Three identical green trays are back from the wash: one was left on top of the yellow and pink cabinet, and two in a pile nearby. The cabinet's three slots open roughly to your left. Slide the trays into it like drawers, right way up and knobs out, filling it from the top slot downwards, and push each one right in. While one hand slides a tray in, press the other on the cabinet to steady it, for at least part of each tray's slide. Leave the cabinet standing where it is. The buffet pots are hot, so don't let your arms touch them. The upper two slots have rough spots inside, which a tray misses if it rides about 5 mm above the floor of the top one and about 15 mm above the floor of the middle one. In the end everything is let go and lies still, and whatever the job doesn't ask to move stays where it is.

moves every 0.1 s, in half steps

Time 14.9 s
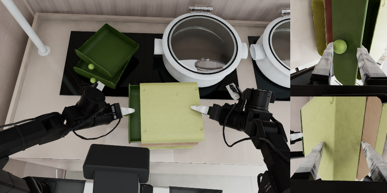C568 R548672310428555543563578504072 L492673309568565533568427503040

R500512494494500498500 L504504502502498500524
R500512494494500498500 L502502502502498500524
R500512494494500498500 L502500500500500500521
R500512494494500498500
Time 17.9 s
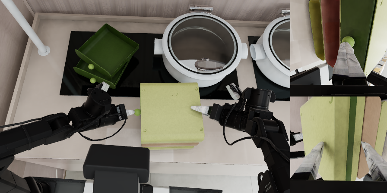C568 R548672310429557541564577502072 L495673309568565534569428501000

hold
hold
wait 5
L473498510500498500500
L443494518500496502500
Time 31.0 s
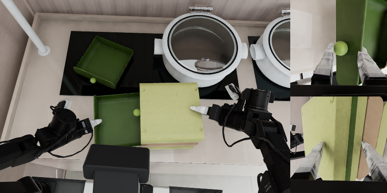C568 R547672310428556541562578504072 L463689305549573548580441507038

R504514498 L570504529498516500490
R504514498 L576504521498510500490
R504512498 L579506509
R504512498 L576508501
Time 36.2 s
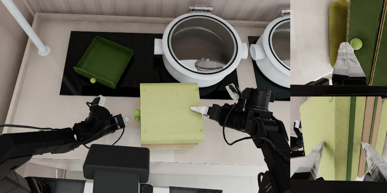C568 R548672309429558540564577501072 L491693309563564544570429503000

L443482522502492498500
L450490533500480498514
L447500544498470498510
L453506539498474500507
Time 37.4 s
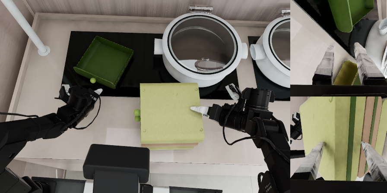C568 R548672309429558540564577501072 L459697336525566571551429549038

L452522557494464500512
L457520551496468502509
L465518541496474502505
L482514523496486502500
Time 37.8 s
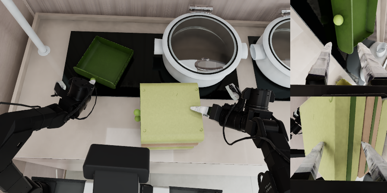C568 R548672309429558540564577501072 L452699344511568573540430559048

L483510521498488500508
L483508519498486500508
L483508521498486500505
L487506519498488500500
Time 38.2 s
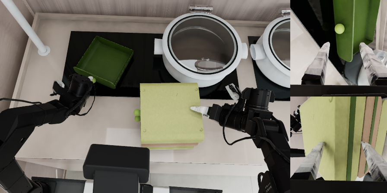C568 R548672309429558540564577501072 L449700347506569572536431563055

L489506517498490502500
L489506515500492502500
L491506515500492500500
L489506515498490500500
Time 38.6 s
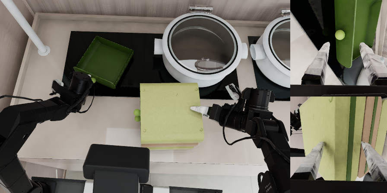C568 R548672309429558540564577501072 L447702349501569572532432566055

L495502510500494500500
L498502506
hold
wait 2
L507518518
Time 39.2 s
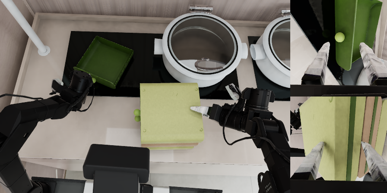C568 R548672309429558540564577501072 L446702350499569572530432566055

L516534533
L517544537
L516548533
L512544529
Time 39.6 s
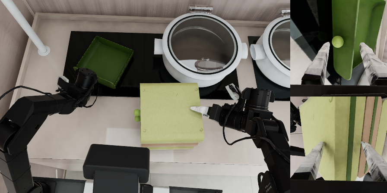C568 R548672309429558540564577501072 L449708356499569572530431566055

L512540527
L509530519
L507520514
L504510506498500500460
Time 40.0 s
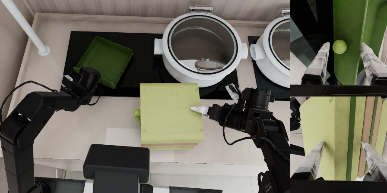C568 R548672309429558540564577501072 L450713359498570572530432567049

L502502504500498500460
L502500502500500500460
L504498502500500500461
L504498502500500500461
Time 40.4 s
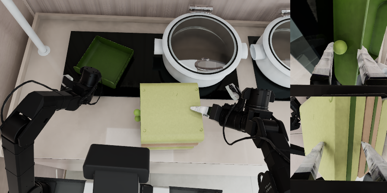C568 R548672309429558540564577501072 L450713360498570572530432567040

L502498502500500500461
L500484502
L500470500
L502458500
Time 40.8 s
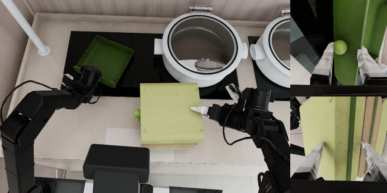C568 R548672309429558540564577501072 L450712360498571570530433568040

L500454500
L502460504
L502470504506500498490
L502482502
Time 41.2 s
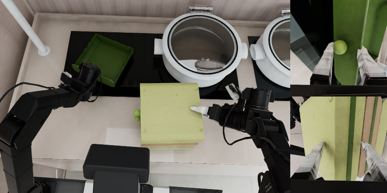C568 R548672309429558540564577501072 L450708359497571570531434569040

L502488502
L502490502
L502490502
L502490502
L502492500
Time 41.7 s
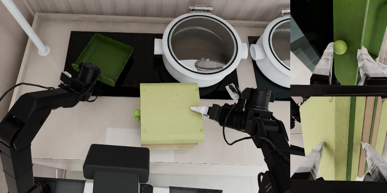C568 R548672309429558540564577501072 L450707360498571571530433568040

L502496500
hold
hold
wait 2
L482500475500512500490
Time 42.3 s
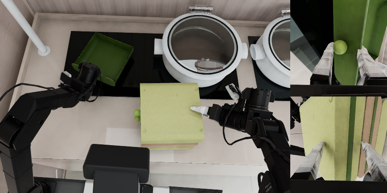C568 R548672309429558540564577501072 L451706359499570571531432567040

L465500452500522500490
L445498436500524498490
L455490461502510498490
L459486459502512498490
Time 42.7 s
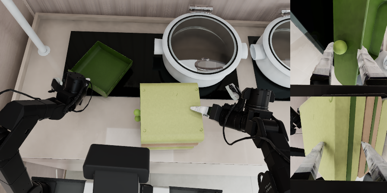C568 R548672309429558540564577501072 L445707350510571570541433562040

L464488448502524498490
L458494441500522498490
L458492439502522500490
L463492434502528500490
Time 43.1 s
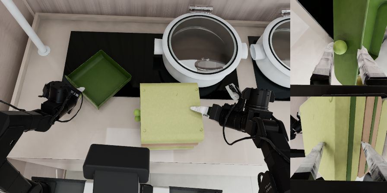C568 R548672309429558540564577501072 L440707339524571566552433553040

L472490448502522498490
L476492444502522498490
L486494435502530498490
L489494451502520498490
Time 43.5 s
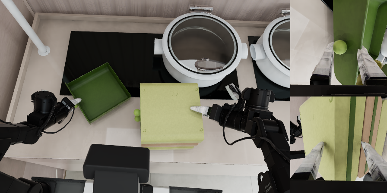C568 R548672309429558540564577501072 L437707327537571560561433542040

L494496448500520498490
L506498437502530498490
L503500452500522498490
L509502453498520500490
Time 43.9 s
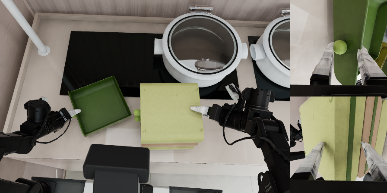C568 R548672309429558540564577501072 L438707317547570554567432531040

L519500453500524500490
L523502448498524498490
L523502454498520498490
L524502466498516498490
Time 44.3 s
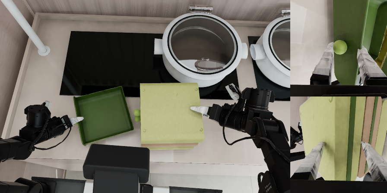C568 R548672309429558540564577501072 L442707310554570547570432521040

L522502472500516498490
L518502475498514500490
L515502479498510500490
L513502483498508498490
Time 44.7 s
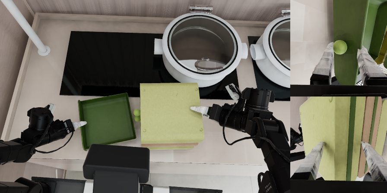C568 R548672309429558540564577501072 L445708306557570543571432517040

L513502483500508498490
L513502483498508500490
L513502483498510500490
L507502487498506500490
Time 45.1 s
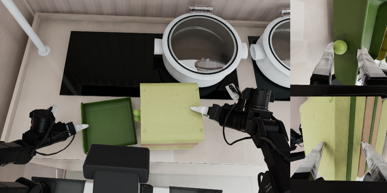C568 R548672309429558540564577501072 L447708304559570540572432513040

L504502494
L502502496
L502502496
hold
hold
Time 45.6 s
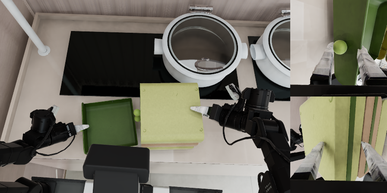C568 R548672309429558540564577501072 L447708303559570540572432512040

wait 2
R500510500 L516500497500502498490
R500518500 L530500494
R500518498 L533500488
R502516496 L531502480
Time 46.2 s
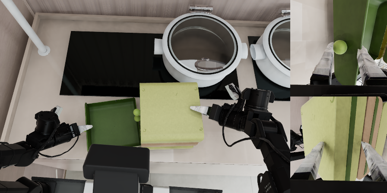C568 R548672310429556542563577504072 L451707303560569541571431512040

R502514496 L526504476
R502514496 L527502478
R502514496 L525502488
R502514496 L528502494
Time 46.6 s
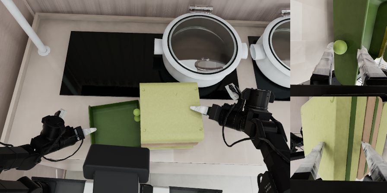C568 R548672310429556542563577504072 L455707300559569541571431513040

R502514496 L530504506498508500490
R502514496 L535506514498512500490
R502514496 L544508521498514500490
R502514496 L548510525496514500490
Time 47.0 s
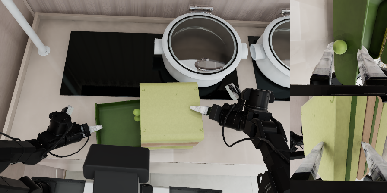C568 R548672310429556542563577504072 L461707303562568538572431508040

R502514496 L560510526496516500490
R502514496 L568510525496516502490
R502514496 L573510515498510502490
R502514496 L577510507
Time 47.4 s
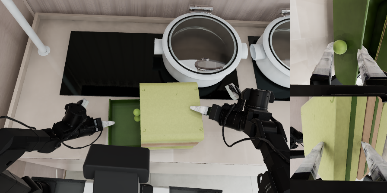C568 R548672310429556542563577504072 L473707307565569533572431503040

R502514496 L574510499
R502514496 L574506499
R502514496 L562506500
R502514496 L556508500
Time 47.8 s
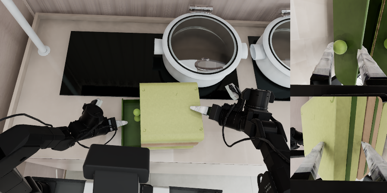C568 R548672310429556542563577504072 L485707307565569532572431502040

R502514496 L540510501
R502514496 L530512502
R502514496 L516514503
R502514496 L510516503
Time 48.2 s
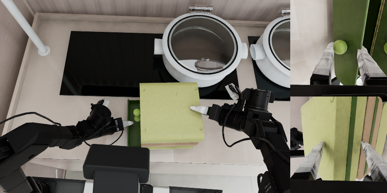C568 R548672310429556542563577504072 L489708307565569532572431502040

R502514496 L504510504500498502524
R502514496 L504506502500498500524
R502514496 L502502502500500500520
R502514496 L500504502
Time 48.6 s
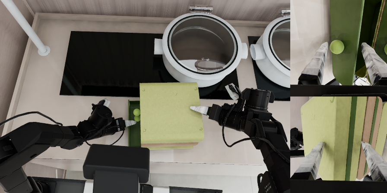C568 R548672310429556542563577504072 L490709308565569532572431502061

R502514496 L498506502
R502514496 L498504502
R502514496 L500504502
R502514496 L488488501
R502514496 L474472500
R502514496 L464470500500498498487
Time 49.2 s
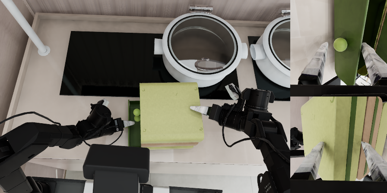C568 R548672310429556542563577504072 L488708307564570530573432503059

R502514496 L464470504504498494487
R502514496 L466494502504498496468
R502514496 L470514500502498496474
R502514496 L478524500500500496460
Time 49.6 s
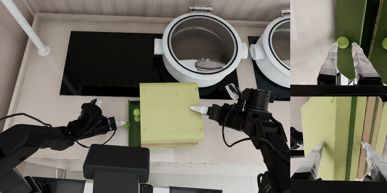C568 R548672310429556542563577504072 L484706307567567532570429502020

R502514496 L482530499500500496473
R502514496 L508522499500500498487
R502514496 L530520498
R502514496 L548512497
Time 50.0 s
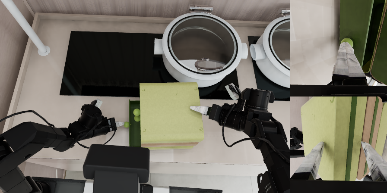C568 R548672310429556542563577504072 L486708308569565533568427501000

R502514496 L552506496
R502514496 L538508493
R502514496 L530508492
R504514496 L526510494
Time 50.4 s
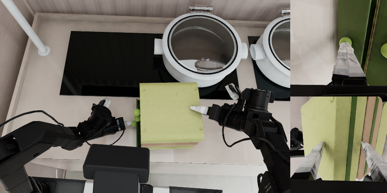C568 R548672310429556542563577504072 L493708308569564533568427500000

R502514496 L524508494
R502514496 L520510495
R502514496 L518508495
R502514496 L510508495
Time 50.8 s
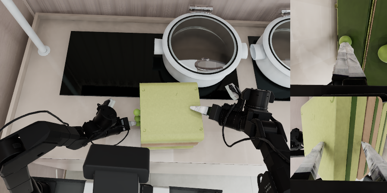C568 R548672310429556542563577504072 L496708308569564533568427500000

R504508496 L498508496
R502502496 L492508497
R502496496 L488508497
R502498496 L490506497
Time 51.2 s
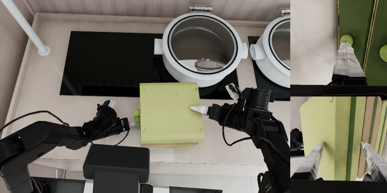C568 R548672309429558541564577502072 L496709308569565532569427501000

L492504499
L496502498
L496502498
L496502498
L496502500
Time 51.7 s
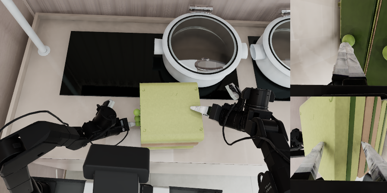C568 R548672309430558541564577502072 L495709308568566532569427501000

hold
hold
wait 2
R504478500500498502519 L474494498
R510458501500498502519 L446490498
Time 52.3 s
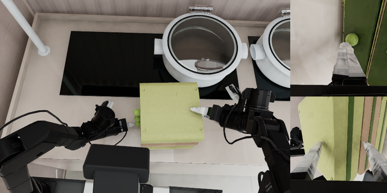C568 R548671308429559538564577499084 L492710307568567530570428501000

R521444509506500500521 L430476503500498500534
R527440510508500499511 L430462509502496498534
R533448508506502500506 L439446510504496498540
R539452509 L445438510504496498540
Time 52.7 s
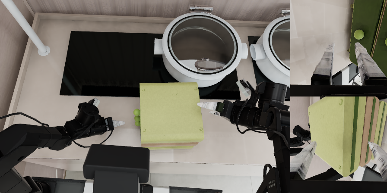C568 R554662308429559539564577500099 L480706307567568530571429502046

R543454509 L453426511504498496540
R545454511 L457422513506498496540
R529470510 L475440516508496495531
R513484509 L489464511506496496517
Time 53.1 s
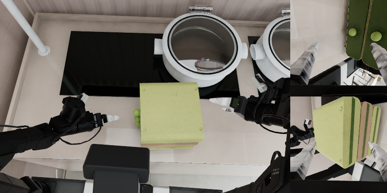C568 R560656309430559540564577500099 L474696308568567531570428502097

R500492506 L498484504504498498505
R500494506 L500494502
R500494506 L502496502
R500494504 L502496502
R500496502 L502496502
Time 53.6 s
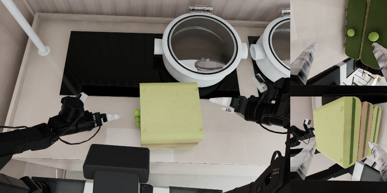C568 R560656309430559540564577500099 L473695308568566532569428502100

hold
hold
hold
hold
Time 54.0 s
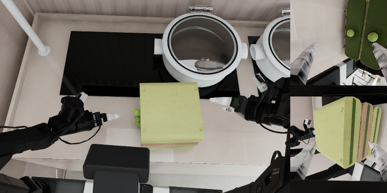C568 R560656309430559540564577500099 L474695309568566532569428502100

hold
hold
hold
hold
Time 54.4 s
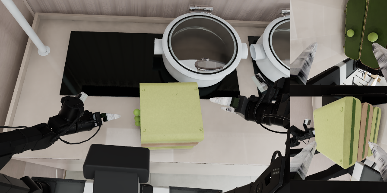C568 R560656309430558540564577501099 L473695309568566532569428502100

hold
hold
hold
hold
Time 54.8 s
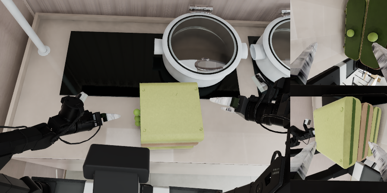C568 R560656309430558540564577501099 L474695309568566532569428502100

hold
hold
hold
hold
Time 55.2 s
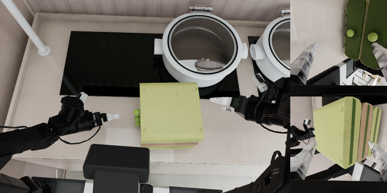C568 R560656309430558540564577501099 L474695309568566532569428502100

done
